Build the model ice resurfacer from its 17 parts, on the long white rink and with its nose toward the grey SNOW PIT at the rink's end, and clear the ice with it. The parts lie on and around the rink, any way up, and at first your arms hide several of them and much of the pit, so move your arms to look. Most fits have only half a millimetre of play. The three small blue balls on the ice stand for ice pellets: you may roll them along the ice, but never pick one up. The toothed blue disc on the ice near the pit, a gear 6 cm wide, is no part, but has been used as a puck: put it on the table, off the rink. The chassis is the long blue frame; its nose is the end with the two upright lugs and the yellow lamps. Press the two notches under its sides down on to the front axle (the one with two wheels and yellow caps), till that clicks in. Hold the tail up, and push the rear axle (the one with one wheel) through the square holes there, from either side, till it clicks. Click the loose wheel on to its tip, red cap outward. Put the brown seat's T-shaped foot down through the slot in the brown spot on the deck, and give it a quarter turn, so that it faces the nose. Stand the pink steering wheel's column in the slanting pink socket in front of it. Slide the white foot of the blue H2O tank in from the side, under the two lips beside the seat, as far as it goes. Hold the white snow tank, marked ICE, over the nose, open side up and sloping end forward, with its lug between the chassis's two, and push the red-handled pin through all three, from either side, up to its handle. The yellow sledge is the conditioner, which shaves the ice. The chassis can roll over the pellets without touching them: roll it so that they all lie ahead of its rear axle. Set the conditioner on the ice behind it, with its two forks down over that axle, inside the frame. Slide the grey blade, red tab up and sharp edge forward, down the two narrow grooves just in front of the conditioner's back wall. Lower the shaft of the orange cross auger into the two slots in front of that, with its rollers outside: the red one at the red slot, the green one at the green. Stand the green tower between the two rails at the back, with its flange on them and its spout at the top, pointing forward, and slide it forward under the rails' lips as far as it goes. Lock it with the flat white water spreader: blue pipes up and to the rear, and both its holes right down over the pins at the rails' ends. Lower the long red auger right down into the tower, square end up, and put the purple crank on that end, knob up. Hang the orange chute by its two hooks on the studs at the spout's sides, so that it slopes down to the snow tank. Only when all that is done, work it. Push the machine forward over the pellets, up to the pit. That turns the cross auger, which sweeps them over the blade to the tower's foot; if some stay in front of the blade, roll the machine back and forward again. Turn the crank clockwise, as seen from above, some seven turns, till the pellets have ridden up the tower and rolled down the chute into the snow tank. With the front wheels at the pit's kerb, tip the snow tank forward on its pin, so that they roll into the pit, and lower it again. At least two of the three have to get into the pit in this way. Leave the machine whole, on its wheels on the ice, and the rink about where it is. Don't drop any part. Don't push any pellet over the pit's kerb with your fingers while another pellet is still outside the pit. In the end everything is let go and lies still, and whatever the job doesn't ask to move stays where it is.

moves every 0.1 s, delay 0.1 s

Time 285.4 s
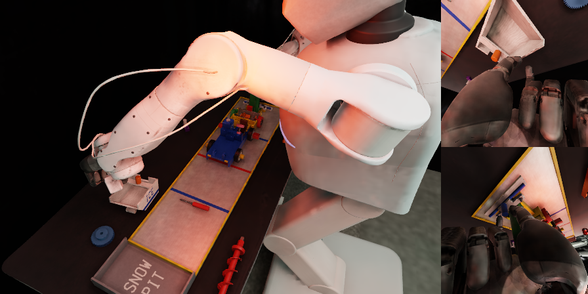C543 R542676520493599493589503454024e611561522 L424668394500600499404500527016e502566378

R496472506500500501513
R494467510500500500513
R493464511500500500506
R494464511e480459487
R496479507e482473491
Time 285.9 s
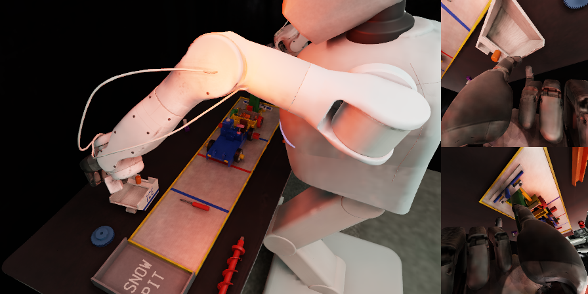C543 R540659525492599492588503453036e612550519 L424668394500600499404500527016e502566378

R499495503
hold
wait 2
R510507498501499500500e501501500
R535522492503498499500e502503501
R561534481502498498500e504506502
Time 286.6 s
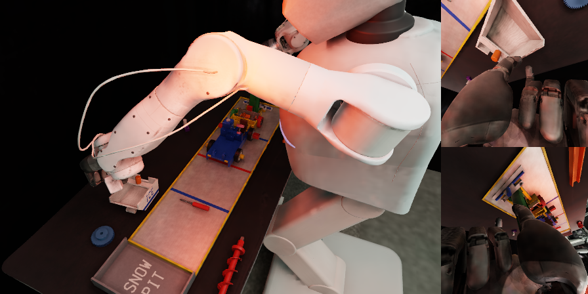C543 R547662524493600495589504455036e609546517 L424668394500600499404500527016e502566378

R576533467499499498500e505508503
R576523457496500500500e505507503
R563511458493501501500e505506502
R539503471494502501500e503504501
R513500489e501502501
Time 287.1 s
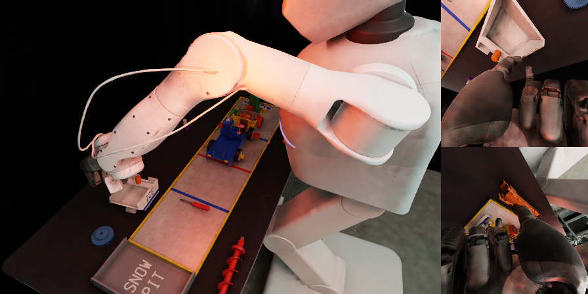C543 R581672505493599488589500455036e611548518 L424668394500600499404500527016e502566378

R502500498
hold
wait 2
R500500497500499500500e500500500
R502501493501498499500e499501500
R503502492501498499500e499501500
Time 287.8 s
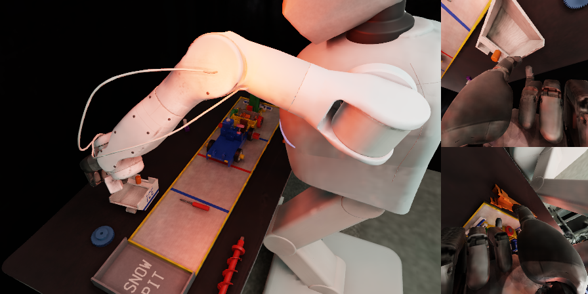C543 R582673503494599488590500456036e611549518 L424668394500600499404500527016e502566378

R502501496e500501500
hold
hold
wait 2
R499506499
R499512499
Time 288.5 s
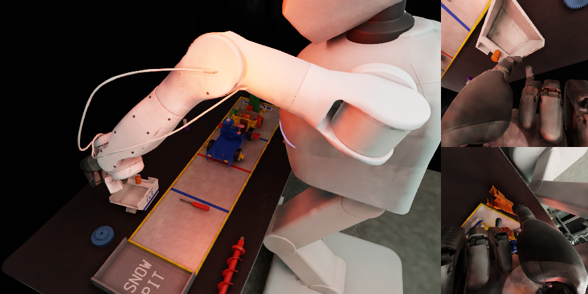C543 R582674502494599488590500457036e611550519 L424668394500600499404500527016e502566378

R499513498
R499511498e495512504
R500512499e495512504
R502514498
R500509498
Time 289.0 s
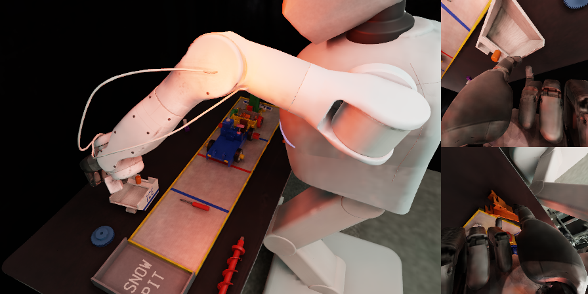C543 R582680502494599488590500457036e613556520 L424668394500600499404500527016e502566378

R500503500500500499463
R500501501500500499463
R500500500500500500482
R500500500500500500482
R500500500500500500482
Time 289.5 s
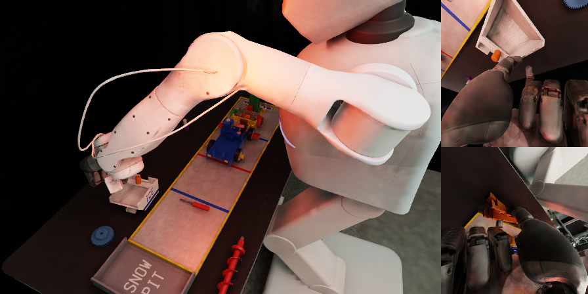C543 R582682501495599488590499457020e612555520 L424668394500600499404500527016e502566378

R500485500
R500470500
R487465506
R475465511
R472465511
R472465511
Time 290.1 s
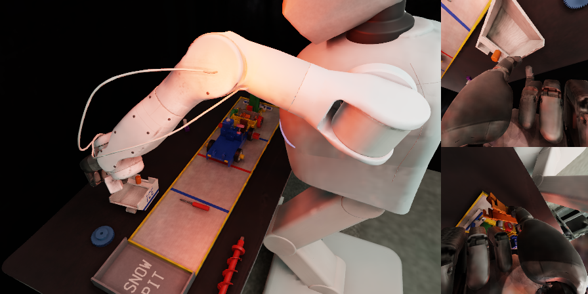C543 R575666504495599488590499456020e602543516 L424668394500600499404500527016e502566378

R484480506
R496495502
hold
hold
R495499498e500500500
R480496493498500503490e500499499
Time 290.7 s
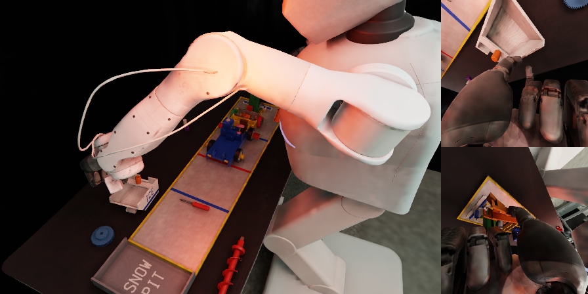C543 R569659505495599488590499457020e598534511 L424668394500600499404500527016e502566378

R462490486495500505490e500499499
R451484478491500506490e501497498
R446478472489499507490e501497498
R446473468489498508490e502497498
R453471468489497507490e502497498
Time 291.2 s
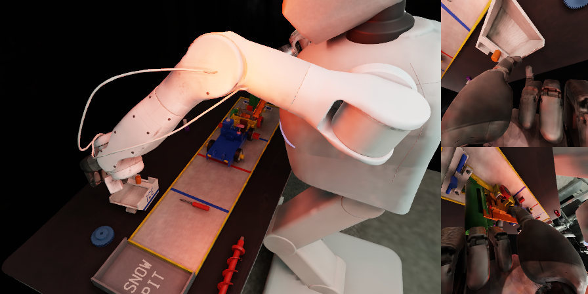C543 R543649493484595472590503457020e599533510 L424668394500600499404500527016e502566378

R465474472490497505490e501497498
R479483482494499504490e501499499
R492494494e500500500
R499499499
hold
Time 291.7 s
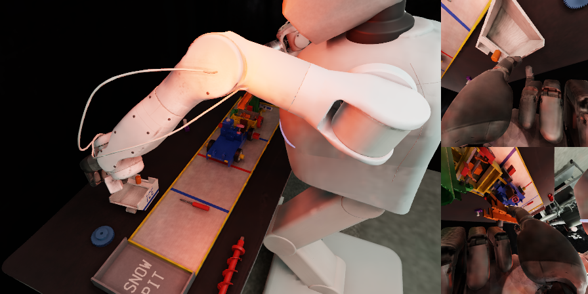C543 R534642485479590463591504459020e599534510 L424668394500600499404500527016e502566378

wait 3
R493510506501502498490e496509506
R482528518504506495490e490526516
R482531520504508494490e491529516
R492516509501505497490e496515508
R499504502
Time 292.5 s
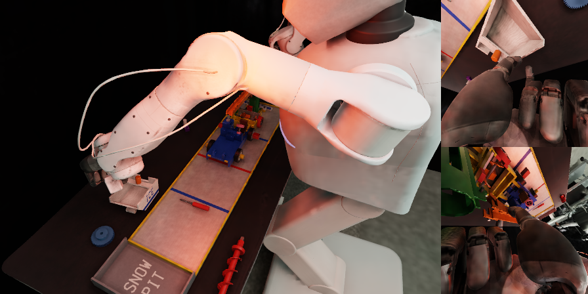C543 R528651491482593468588500452020e596541514 L424668394500600499404500527016e502566378

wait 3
R501501500
R501502501
R501503502
R502502502
R502501502
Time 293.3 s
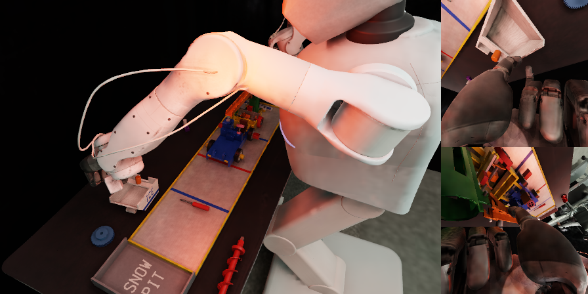C543 R528652492482593468587500451020e596542515 L424668394500600499404500527016e502566378

R501500503
R501500503
R502501503
R502501503
R502501503
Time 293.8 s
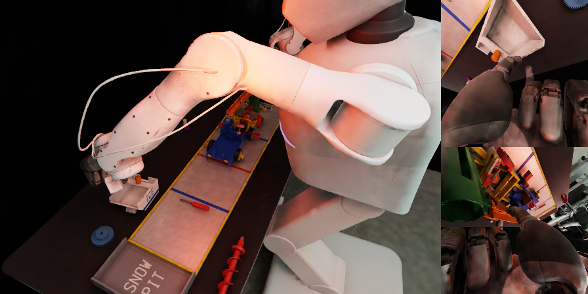C543 R529653493482593468587500451020e597542515 L424668394500600499404500527016e502566378

R502501503
R502500503
R501500502
hold
R500502501501500499490
